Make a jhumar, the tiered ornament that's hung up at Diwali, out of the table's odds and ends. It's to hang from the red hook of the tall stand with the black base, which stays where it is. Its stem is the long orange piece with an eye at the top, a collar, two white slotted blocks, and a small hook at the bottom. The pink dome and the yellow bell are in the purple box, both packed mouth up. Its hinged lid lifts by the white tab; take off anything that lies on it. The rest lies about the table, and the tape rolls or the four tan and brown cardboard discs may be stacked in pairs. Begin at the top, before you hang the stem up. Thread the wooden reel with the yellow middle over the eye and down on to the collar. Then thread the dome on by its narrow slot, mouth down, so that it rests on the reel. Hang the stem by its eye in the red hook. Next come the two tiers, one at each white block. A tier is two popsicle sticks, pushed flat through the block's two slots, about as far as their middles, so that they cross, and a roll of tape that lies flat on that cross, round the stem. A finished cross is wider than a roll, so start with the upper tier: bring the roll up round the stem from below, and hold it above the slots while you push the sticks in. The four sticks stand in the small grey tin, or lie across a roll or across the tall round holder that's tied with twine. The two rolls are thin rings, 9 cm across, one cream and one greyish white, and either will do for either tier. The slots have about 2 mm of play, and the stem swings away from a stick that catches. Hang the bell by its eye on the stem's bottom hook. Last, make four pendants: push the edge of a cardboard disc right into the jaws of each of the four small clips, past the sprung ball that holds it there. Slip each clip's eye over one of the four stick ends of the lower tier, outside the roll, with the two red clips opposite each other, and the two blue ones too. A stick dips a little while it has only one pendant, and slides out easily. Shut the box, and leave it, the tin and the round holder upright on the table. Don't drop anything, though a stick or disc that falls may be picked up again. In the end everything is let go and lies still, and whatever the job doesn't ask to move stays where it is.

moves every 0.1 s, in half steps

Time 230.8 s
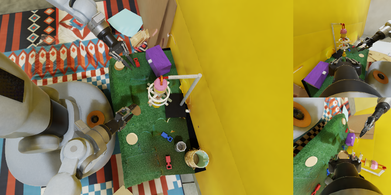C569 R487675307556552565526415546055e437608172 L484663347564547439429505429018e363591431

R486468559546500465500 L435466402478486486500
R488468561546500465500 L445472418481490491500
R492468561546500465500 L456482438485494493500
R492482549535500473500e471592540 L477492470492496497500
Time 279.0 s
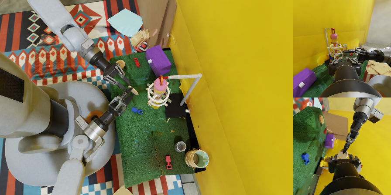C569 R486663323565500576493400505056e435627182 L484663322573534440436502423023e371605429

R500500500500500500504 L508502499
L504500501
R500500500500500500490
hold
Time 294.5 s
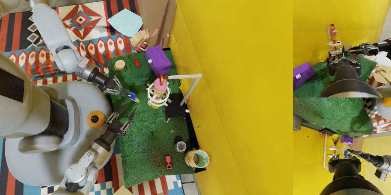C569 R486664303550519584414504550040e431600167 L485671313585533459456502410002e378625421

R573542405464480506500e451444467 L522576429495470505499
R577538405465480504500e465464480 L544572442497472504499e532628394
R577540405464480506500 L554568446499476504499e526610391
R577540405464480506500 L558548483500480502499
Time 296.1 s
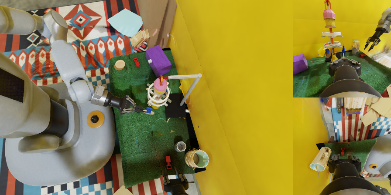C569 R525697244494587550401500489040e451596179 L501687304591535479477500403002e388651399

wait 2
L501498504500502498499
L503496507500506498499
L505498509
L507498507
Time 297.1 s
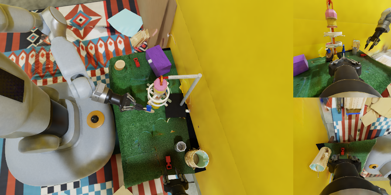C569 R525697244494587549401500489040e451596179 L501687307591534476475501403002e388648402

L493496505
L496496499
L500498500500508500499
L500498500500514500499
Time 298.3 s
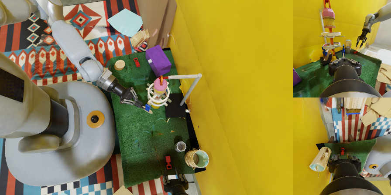C569 R525697244494587549401500489040e451596179 L500687307578534448445500417002e386636414

L510498512502518498499
L512496510500516498499
L512498510500516500499
L515498509500518500499
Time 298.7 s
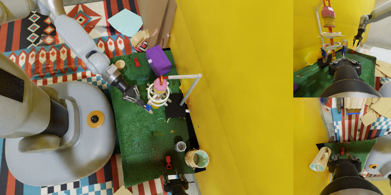C569 R525697244494587549401500489040e451596179 L501687308570534438434500425002e388632416

L515498509502510498499
L511500508
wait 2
L504500503
L507502505
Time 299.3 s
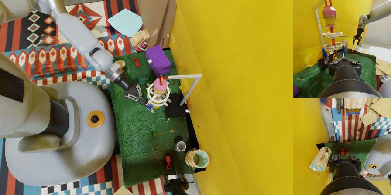C569 R525697244494587549401500489040e451596179 L503687309569535436432501427002e389631417

L505506505
L504510503
L502508500
L502508500
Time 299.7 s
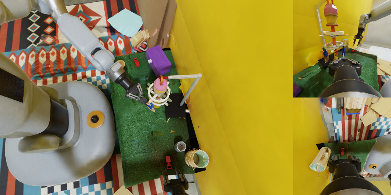C569 R525697244494587549401500489040e451596179 L504688311569534437432501427002e389631417

L502510500
L500508500
L498504498
L499502496
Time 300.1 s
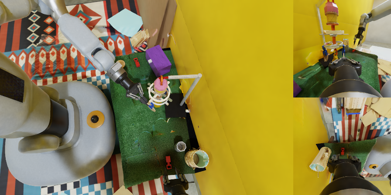C569 R525697244494587549401500489040e451596179 L504689311569534437432501426002e389631416

L499502496
L499502496
L497500495
L498500498
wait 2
L498500498500500500519
L498500500500500500519
L500500500500500500515
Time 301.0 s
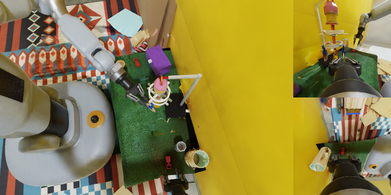C569 R525697244494587549401500489040e451596179 L504689311569534436432501427016e389631416

L500500500500500500506
hold
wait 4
R500518510 L483490515
R501536518500502500500 L466482533
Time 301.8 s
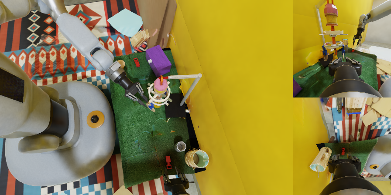C569 R526698245495587550401500489040e452597180 L502688312569534436432501427018e388629418

R498548522 L455484551506504501500
R497548518500504502500 L452484557514512502500
R497538516 L456494570530524505500
R496532512 L458502580541536507500
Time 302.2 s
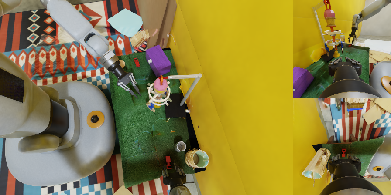C569 R526706249496587550400500491040e454600183 L491688324558547433422509438018e381617425

R496524510 L463502589546538506500
R496522510 L466504592548538506500e487454516
R497512506 L465506587547538508500e494468511
R498506502 L471502588546536506500
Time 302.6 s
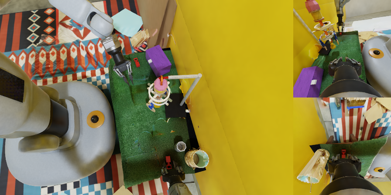C569 R525709251495587550400500491040e455601184 L481690342534572440407520470018e380607429

Re506488501 L468502592546536506500
Re506488501 L465504589545536508500
L465506587545536508500
L463506585545538508500
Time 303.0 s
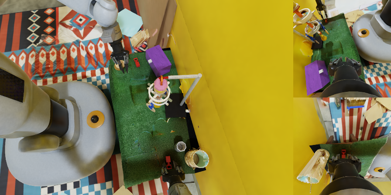C569 R525710251495587550400500491040e456600184 L472693361515591462402518505018e382602430

L462506583545538508500
L462504579545540508500e516500499
L459506578545540510500e514502498
L461506575543538509500
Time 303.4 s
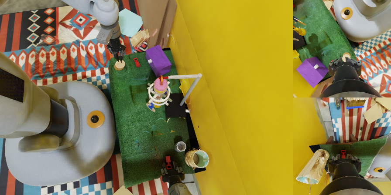C569 R525710250495587549400499491040e456600184 L463694379502600494407504537018e385601430

L477502541524522504500
L493500505504506501500
hold
hold
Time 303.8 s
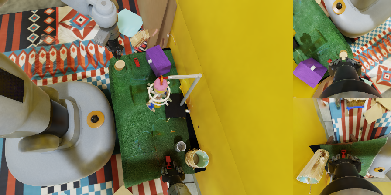C569 R525710250495587550400499491040e456600184 L461695382500600500410500543018e386601430

hold
R500500500500500500469 L502498500500500500540
R500500500500500500469 L500498500500500500540
R500500500500500500479 L500500500500500500540
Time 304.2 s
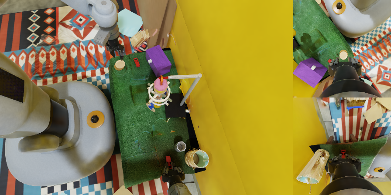C569 R525710250495587550400500491019e456600184 L461694382501600500410501543052e386601430

R500500500500500500491 L500500500500500500526
R500500500500500500491 L500500500500500500515
R500500500500500500491 L500500500500500500506
hold
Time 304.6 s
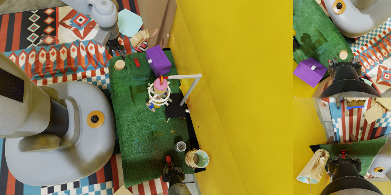C569 R525710250495587550400500491019e455600184 L461694382501600500410501543070e386601430

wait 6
R500486500
R500472500
R492452513500506500490
R484440526500510500490
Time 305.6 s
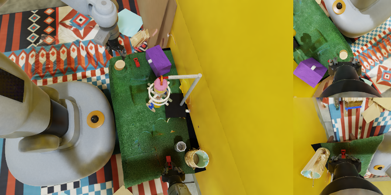C569 R524704251497587549400499495019e453598182 L461694382501600500410501543070e386601430

R463456563502522498490
R446482590502536498490
R420500604502536502490
R416502604502536502490
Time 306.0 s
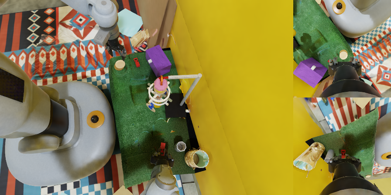C569 R516700267512587548403501523019e447597176 L461694382501600500410501543070e386601430

R420498602502538500490
R418500602502536502490
R418500604504536503490
R419500608504536501490
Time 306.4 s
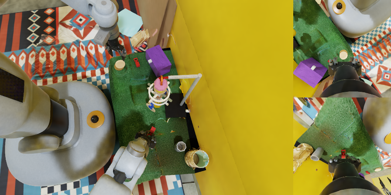C569 R504700286527587542415501553019e446606178 L461694382501600500410501543070e386601430

R417502606502536502490
R417502608502536502490e537570569
R421500608504538501490e544568587
R422500605502536500490
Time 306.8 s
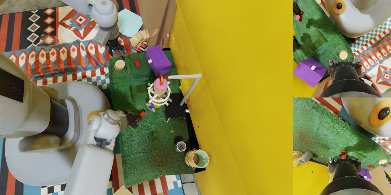C569 R491701305539586531436502577019e452621192 L461694382501600500410501543070e386601430

R438516579502524502490
R454530555503512505490
R483538519500508502490
R491538507
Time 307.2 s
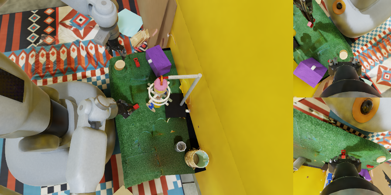C569 R484706315541587529443500582019e454631203 L461694382501600500410501543070e386601430

R496530499
R496522499
R498510502
R498504502
